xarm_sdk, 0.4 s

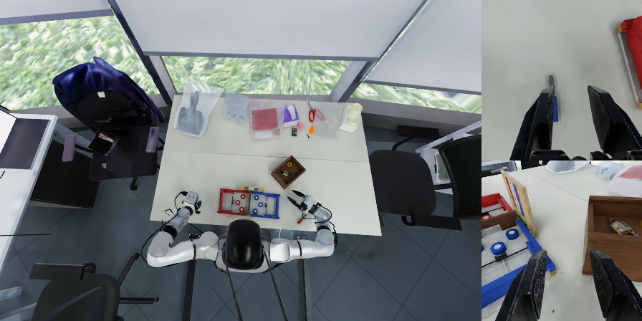R 251 -240 92, 58 78 -22, 80 -60 -2, 38. L 200 241 73, 55 -20 -81, -27 -96 5, 31. Camera 70 26 1122, 32 0 -95, 5 -100 1
right.set_servo_cartesian([251.2, -239.5, 92.5, -174.2, -77.0, 47.3])
right.set_gripper_position(391)
left.set_servo_cartesian([199.6, 241.2, 73.4, 176.4, -35.5, -13.4])
left.set_gripper_position(317)

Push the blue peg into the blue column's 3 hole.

right.set_servo_cartesian([250.8, -242.3, 92.8, -176.2, -76.5, 49.1])
right.set_gripper_position(393)
left.set_servo_cartesian([176.0, 249.1, 56.0, 176.3, -29.8, -12.0])
left.set_gripper_position(308)
